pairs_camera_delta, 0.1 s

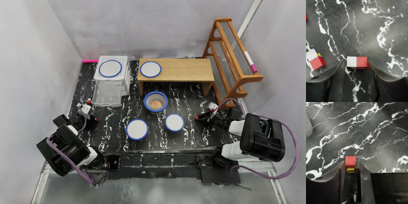R 266 94 877, -78 -28 55, 55 -73 41, 18. L -352 109 890, 33 -40 86, 92 33 -20, 34. Camera 846, -2 -51 -86

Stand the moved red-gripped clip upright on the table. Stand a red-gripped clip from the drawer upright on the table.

R: position x=-1 y=-2 z=-1 rotation rx=+0.7 ry=-0.7 rz=-0.3 grip=-17 | L: position x=+2 y=-1 z=-2 rotation rx=+0.6 ry=+0.7 rz=-0.1 grip=-34
